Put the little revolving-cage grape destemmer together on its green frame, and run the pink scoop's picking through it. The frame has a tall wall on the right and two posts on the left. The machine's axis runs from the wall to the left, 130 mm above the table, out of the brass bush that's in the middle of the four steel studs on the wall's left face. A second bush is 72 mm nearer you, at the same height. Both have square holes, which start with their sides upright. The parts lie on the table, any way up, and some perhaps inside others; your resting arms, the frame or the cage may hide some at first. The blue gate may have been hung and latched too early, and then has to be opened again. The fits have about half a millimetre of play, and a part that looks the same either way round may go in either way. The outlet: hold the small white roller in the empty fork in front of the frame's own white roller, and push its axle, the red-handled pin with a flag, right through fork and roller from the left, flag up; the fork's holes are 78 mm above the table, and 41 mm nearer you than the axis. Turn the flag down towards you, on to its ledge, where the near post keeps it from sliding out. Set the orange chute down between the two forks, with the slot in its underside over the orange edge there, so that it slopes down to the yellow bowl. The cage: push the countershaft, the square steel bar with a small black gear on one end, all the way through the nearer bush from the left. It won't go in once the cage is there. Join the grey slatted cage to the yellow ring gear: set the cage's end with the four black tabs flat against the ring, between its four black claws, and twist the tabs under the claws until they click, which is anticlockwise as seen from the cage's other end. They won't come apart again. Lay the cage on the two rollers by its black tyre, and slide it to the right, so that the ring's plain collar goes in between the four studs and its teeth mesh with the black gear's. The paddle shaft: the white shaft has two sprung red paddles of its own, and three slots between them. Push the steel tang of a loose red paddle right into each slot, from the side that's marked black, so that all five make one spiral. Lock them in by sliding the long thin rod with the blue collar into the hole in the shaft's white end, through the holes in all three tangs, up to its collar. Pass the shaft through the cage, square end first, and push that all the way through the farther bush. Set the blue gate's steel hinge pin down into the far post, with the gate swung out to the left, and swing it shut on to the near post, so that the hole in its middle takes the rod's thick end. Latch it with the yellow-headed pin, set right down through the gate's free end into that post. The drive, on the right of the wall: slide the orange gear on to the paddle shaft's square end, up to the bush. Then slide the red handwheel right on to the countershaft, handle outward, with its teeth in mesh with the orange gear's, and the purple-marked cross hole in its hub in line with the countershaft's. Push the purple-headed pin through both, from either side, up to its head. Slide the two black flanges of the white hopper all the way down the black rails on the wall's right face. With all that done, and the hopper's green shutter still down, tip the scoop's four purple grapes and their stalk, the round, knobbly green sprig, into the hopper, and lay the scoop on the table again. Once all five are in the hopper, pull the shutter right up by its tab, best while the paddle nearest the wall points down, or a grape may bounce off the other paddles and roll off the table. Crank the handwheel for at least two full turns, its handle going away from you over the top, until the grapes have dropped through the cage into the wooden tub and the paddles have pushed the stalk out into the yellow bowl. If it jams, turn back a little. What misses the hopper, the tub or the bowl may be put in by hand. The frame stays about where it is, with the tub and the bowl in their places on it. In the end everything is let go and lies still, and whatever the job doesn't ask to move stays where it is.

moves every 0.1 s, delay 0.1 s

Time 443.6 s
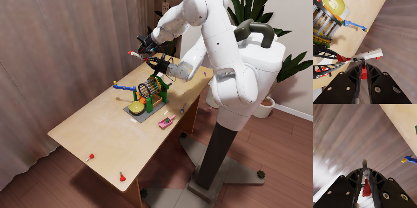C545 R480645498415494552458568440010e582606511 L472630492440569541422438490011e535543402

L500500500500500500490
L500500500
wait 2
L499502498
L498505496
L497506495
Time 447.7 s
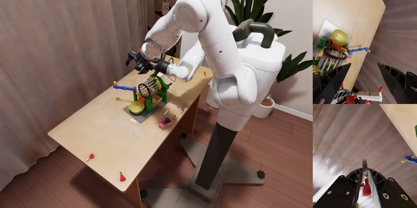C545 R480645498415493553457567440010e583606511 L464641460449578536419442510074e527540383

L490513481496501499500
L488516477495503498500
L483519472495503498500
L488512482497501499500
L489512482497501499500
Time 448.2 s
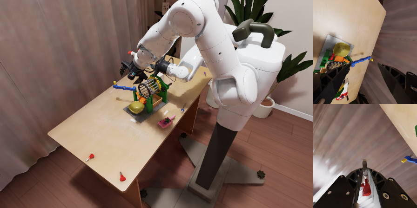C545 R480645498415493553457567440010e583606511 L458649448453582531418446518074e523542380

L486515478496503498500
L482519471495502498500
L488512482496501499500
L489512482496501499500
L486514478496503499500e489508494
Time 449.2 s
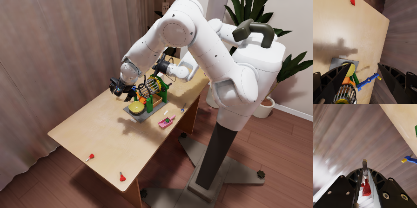C545 R480645498415493553457567440010e583606511 L445664426460589522418454535074e515548378

L489512482497501499500
L488512482497502499500
L486515477496503499500
L482519470494502499500
L489512482496502499500
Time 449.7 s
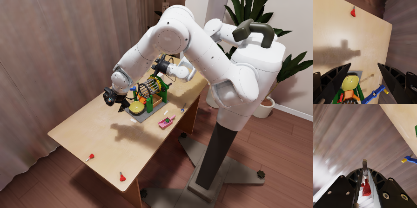C545 R480645498415493553457567440010e583606511 L439672414463591517419459542074e510554377

L489512482497502499500
L486515477496503498500
L483519470494502498500
L488512482496501499500
L489513482496501499500
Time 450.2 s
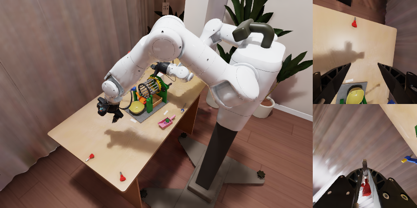C545 R480645498415493553457567440010e583606511 L434678404466593512419464547074e505559377

L486515477496503499500
L483519471495503499500
L489512481496502499500
L489512482496502499500
L485515477495503499500
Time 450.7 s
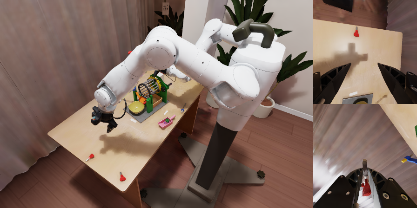C545 R480645498415493553457567440010e583606511 L428685394468595507421470553074e501567377

L483520470494502498500
L489513481497501499500
L489512481497502500500
L486515477495503499500
L485518472494503498500
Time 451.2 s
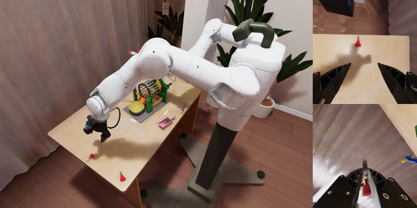C545 R480645498415493553457567440010e583606511 L421693383471596502423476559074e497576376

L489513481496502499500
L490510484497501500500
L491509486497502499500
L492509486497502499500
L493507489
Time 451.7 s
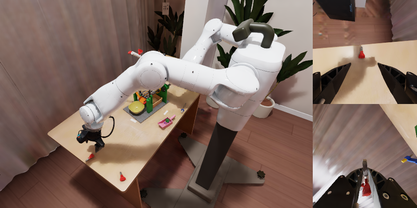C545 R480645498415493553457567440010e583606511 L416699374473596496425482563074e494586375

L494506492499501500500
L495505493
L496504495499501500500
L497503495
L496503496499501499500
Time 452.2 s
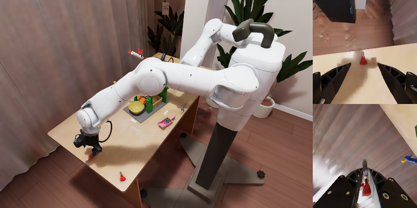C545 R480645498415493553457567440010e583606511 L414702370473596494426483565074e493591374

L496504495
L497503498
hold
hold
L499499502
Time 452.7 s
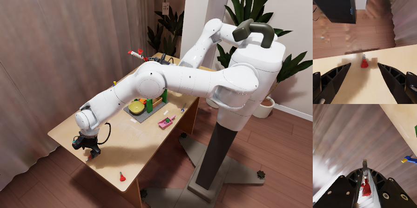C545 R480645498415493553457567440010e583606511 L413703368474596494426485566074e493593373

L499499502
hold
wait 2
L499503500499500500460
L498507499499500500460
L498509499500500500463
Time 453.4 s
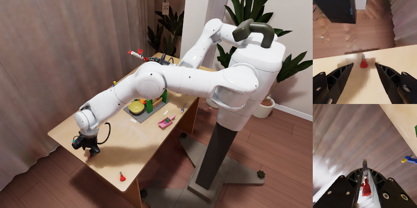C545 R480645498415493553457567440010e583606511 L413704368474596493426485566042e493595373

L498509500500500500482
L498510499500499501493
L498510499
L498511498
L497511498
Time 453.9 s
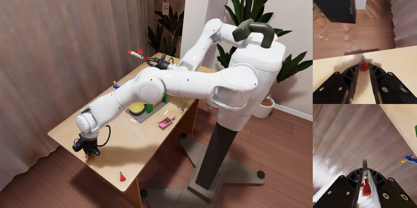C545 R480645498415493553457567440010e583606511 L411708368473596493426484565024e493600373

L498510499
L498508499
L498508499
L499508499
L499508499
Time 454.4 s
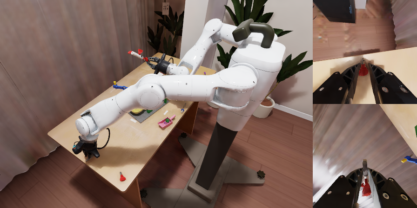C545 R480645498415493553457567440010e583606511 L410713367473596493426484565024e493606373

L498507499
L499505499
L500503499
hold
hold
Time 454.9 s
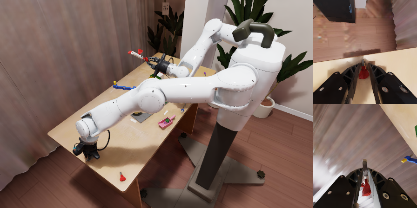C545 R480645498415493553457567440010e583606511 L410715367473596493426484565024e494610372

hold
hold
L500500500500500500476
L500500500500500500476
L500500500500500500489
L500500500500500500490
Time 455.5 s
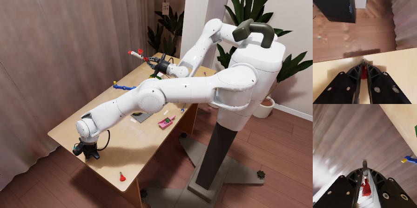C545 R480645498415493553457567440010e583605511 L410715367473596493426484565011e494607372

L500500500500500500490
L500500500500500500490
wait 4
R489500496502493497491 L502486503501500500490
R480500493504487495491 L503472507503500500490
R480497496505488496491 L507469517507499502490
R483498497504490496491 L512475524510498503490
R484499496503490497491e504494502 L517478526511498501490
R485498496503491497491e503495502 L515478528512498502490
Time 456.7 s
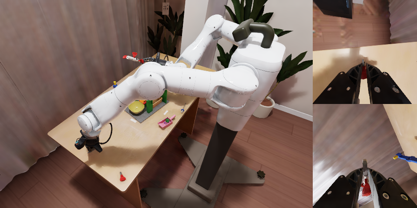C545 R471646494406498535476574437010e583601511 L414704375471596504425475561011e493592372

R485499497503491497491 L515479528512498502490
R484498495503490497491 L517480526511498502490
R490499498502495498491 L510486516507498502490
R492498496502495498491 L511487516507498501490
R491501492502492497491 L513484522510498502490
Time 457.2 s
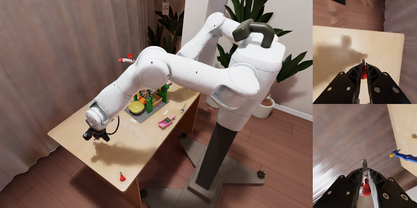C545 R465646492402503521489577438010e584598512 L420695388467592520424461553011e496578370

R490499493503492498491 L515480527512498502490
R493500495502495499491 L510487517508499501490
R502499493 L510487518508499501490
R509499488 L514483524510498502490
R511500485501499499491 L517480528512498502490
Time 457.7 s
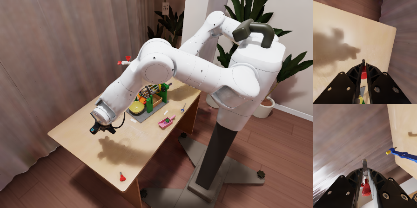C545 R464647488401505513496579439010e583596511 L426687400462585536425449541011e499570366

R507500491 L511487518507499501490
R502499497 L511488518507498501490
L513483525511498502490
L517480529512498502490
L511487517507499501490
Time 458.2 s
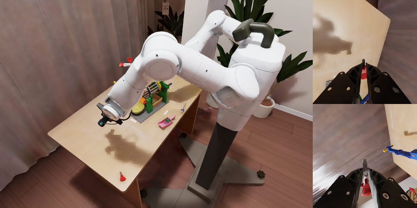C545 R466647486401506512498579439010e584595512 L432680410458577548425441530010e501565362

L512487518508499501490
L513483523511498502490
L517481529512498502490
L511488518507499502490
L512488518507499501490
